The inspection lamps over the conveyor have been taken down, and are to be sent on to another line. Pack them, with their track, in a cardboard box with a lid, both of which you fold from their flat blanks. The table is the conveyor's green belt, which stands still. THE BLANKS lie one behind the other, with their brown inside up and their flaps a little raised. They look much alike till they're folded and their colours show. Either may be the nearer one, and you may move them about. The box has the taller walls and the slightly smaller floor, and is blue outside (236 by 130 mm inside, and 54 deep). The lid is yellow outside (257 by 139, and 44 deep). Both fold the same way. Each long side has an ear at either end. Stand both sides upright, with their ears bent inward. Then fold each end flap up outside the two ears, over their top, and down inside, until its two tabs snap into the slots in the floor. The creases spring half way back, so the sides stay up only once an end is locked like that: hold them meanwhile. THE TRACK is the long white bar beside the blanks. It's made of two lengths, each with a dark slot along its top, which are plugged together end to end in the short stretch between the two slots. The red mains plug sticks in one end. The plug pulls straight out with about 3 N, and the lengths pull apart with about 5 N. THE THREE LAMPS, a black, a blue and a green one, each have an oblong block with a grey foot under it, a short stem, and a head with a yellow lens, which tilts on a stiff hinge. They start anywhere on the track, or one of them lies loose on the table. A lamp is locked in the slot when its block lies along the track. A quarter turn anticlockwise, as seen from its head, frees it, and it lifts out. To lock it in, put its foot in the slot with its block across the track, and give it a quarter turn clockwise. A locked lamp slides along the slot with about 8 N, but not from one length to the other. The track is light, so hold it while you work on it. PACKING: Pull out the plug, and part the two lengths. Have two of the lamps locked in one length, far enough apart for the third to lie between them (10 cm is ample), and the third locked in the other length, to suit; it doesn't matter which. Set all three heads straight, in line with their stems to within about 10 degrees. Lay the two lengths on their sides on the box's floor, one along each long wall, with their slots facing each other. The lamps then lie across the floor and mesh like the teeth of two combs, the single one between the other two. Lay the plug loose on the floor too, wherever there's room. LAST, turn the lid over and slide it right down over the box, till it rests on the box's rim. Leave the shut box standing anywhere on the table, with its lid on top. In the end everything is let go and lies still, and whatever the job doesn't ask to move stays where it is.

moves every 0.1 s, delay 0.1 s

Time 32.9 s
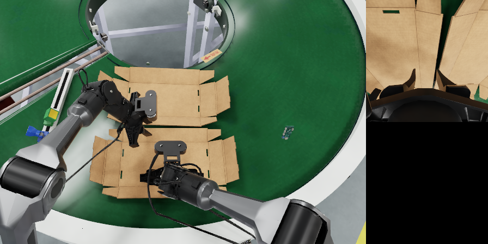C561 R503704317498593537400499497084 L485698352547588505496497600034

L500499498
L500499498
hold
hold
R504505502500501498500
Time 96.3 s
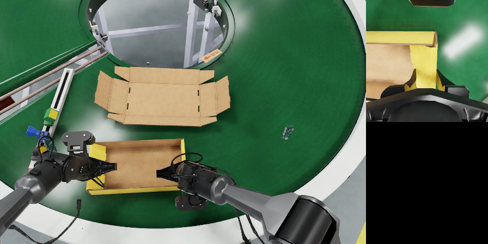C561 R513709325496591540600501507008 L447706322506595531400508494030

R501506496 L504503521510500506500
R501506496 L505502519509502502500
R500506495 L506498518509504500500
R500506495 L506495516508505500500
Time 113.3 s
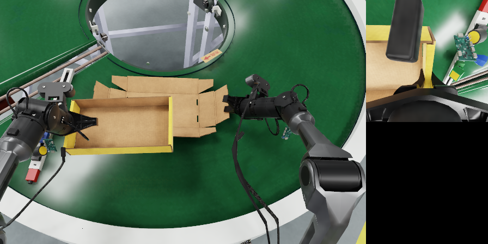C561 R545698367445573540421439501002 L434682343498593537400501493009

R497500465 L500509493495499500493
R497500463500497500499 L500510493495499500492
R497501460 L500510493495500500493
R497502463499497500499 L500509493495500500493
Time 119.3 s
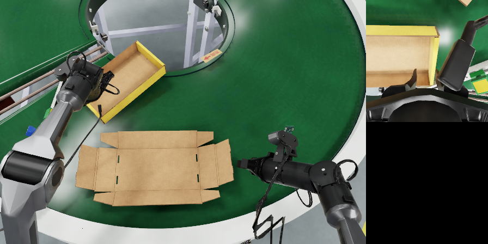C561 R549681318444572541420440495030 L439694374480593531431509429030

R499508499496499501500 L497496493
R499508499496499501500 L497496494
R499507499496499501500 L497496494
R499504499 L497496494
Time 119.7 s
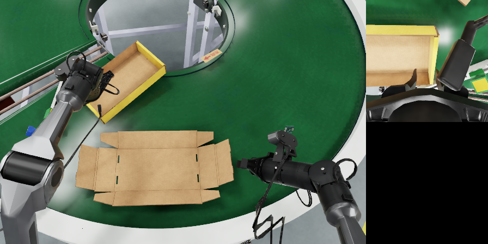C561 R549682318444572540420440496030 L439694374479593531431509429030

R499503499 L497496494
R499503499 L497496494
R499503499 L497496494
R499502499 L498497494
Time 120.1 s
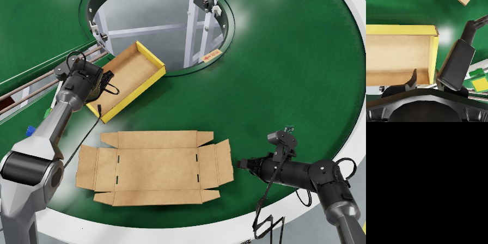C561 R549682318443572540420440496030 L439693373479592532430509429030

R499502499 L498499495
R499502499 L499500497
R499502499 L499501498
R499502499 L499501498
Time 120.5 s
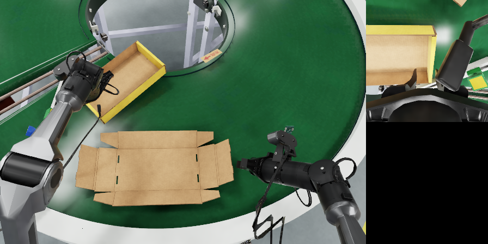C561 R549682318443572539420440496030 L439692373478593531430508429030

R499502499 L499501498
L499501498
L499501498
L499501498
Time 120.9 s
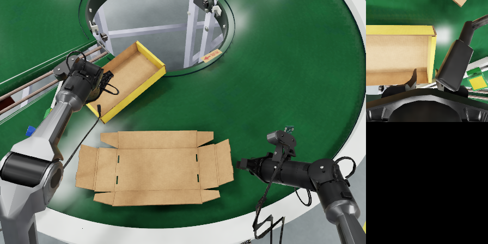C561 R548683318443573538421439497030 L439693373478593531430507429030

hold
hold
hold
hold
R486500504500497497540 L510499493498504500534
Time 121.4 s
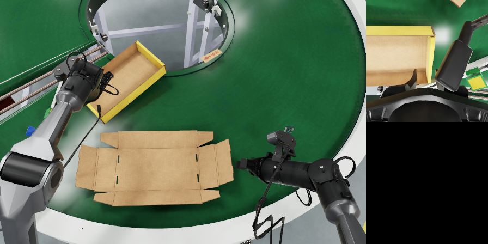C561 R548683318443573538421439497030 L439693372478593530431507428030

R472500509500494495540 L520498487497507500534
R476500509500496496538 L519498488497507500519
R480500513502495492518 L517499490496512499500
R480499515504492487506 L513500491494517499500
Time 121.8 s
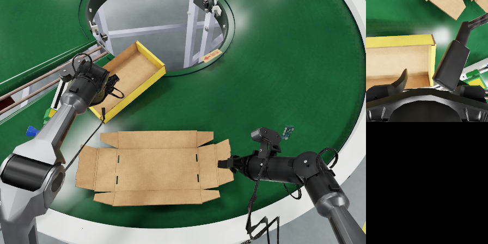C561 R539683318442576531419442491082 L444691369480593530425505433064

R475499519506489483500 L513501491493522499500
R474500521508489482500 L514501491493524499500
R471502523510489482500 L515501492494524499500
R470504525511490482500 L515501492495524499500
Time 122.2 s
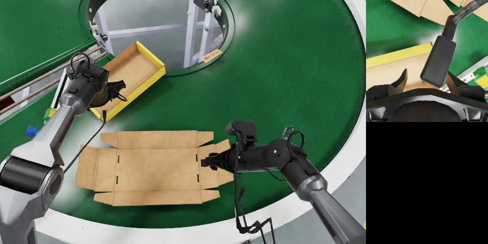C561 R528685321453585524413458475082 L448691367487595527411501454064

R468507525513491483500 L516501492496524498500
R468508526514492483500 L516501492496523497500
R478502523514495489500 L514500495498517497500
R477501523515495490500 L514500497499516497500
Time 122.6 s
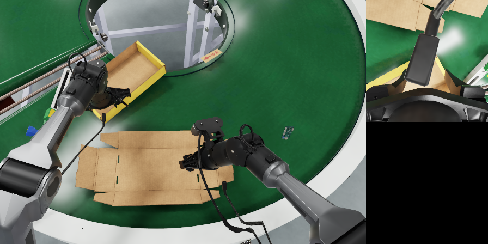C561 R518692324467592523410477462082 L451691364495597525403501477064

R472501525517494490500 L514500496499517497500
R474498524517494492500 L514501497499515496500
R479506522516495493500 L515501497499516496500
R484514520516495493500 L517500497500518496500
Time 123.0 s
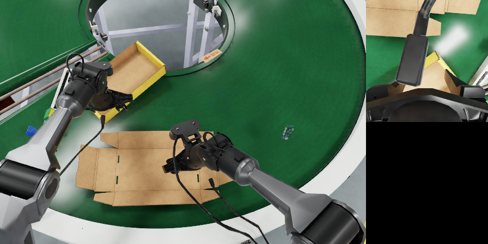C561 R511698326478594527411492455082 L454690363499597523400501493064

R487513518515495495500 L515500498500516496500
R490501516513496499500 L517500497500518495500
R493489514511496502500 L519500496500520494500
R495484513510497503500 L521500495501523494500
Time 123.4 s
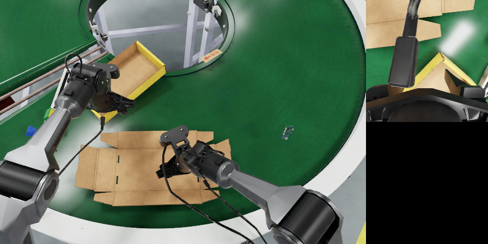C561 R509706327484594531411500454082 L457690361505598521401502514064

R495483513510496503500 L521500495501523494500
R495483513510496503500 L522500495502524494500
R494483512509496503500 L522501495502524493500
R494482512509496504500 L523501494502524493500
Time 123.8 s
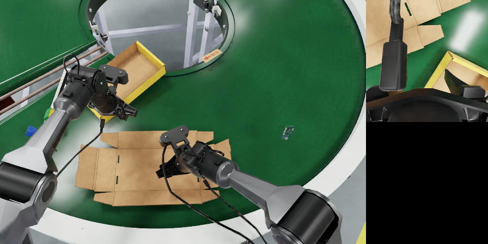C561 R509706327485594531411501454082 L461690358513597518408505540064

R494482512510496504500 L523501494503523492500
R494481512510496504500 L524500494503523492500
R494481512510496504500 L524500494503523491500
R495482512509496504500 L524500494503523491500
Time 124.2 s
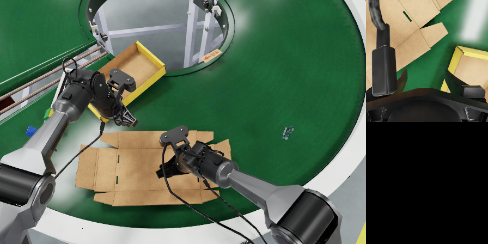C561 R509706328484594531411501454082 L465691356521597515423507563064

R495482512509496504500 L525500494504523491500
R495482512510496503500 L525500494504523491500
R495481512510496503500 L525500493504523490500
R495481512509496504500 L526500492504522489500
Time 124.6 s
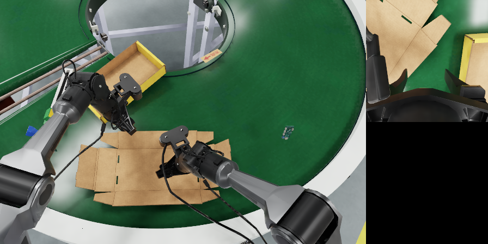C561 R509706327484594531411501454082 L469691353528595511443507582064

R495482512509496504500 L526500492504522489500
R495484511508497503500 L525500493506522490500
R496486510507498503500 L524499494507522490500
R496488508506498503500 L523501495507522490500
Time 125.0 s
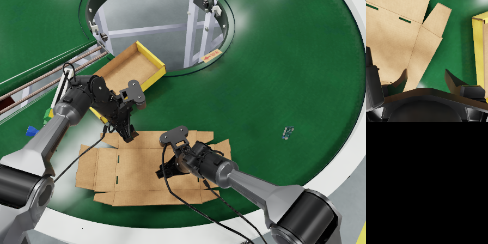C561 R509707327485594531411501454082 L473692351535593508467504594064

R497489507505499503500 L522503496507522490500
R497488507506499502500 L519506498505516491500
R497487508506498502500 L517507500503510492500
R497486508506498502500 L515508501501506492500
